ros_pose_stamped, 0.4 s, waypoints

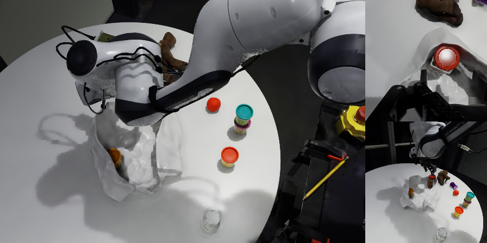R 719 -37 153, -1 -42 -91, -100 1 1, 59. Camera 391 425 972, 18 -46 -87, -93 -37 0
pose: {position: {x: 0.7190, y: -0.0370, z: 0.1534}, orientation: {x: 0.686, y: -0.695, z: 0.148, w: 0.155}}
gripper: {position: 0.0594}

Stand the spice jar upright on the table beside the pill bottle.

pose: {position: {x: 0.7178, y: -0.0585, z: 0.1088}, orientation: {x: 0.686, y: -0.696, z: 0.148, w: 0.155}}
gripper: {position: 0.0591}
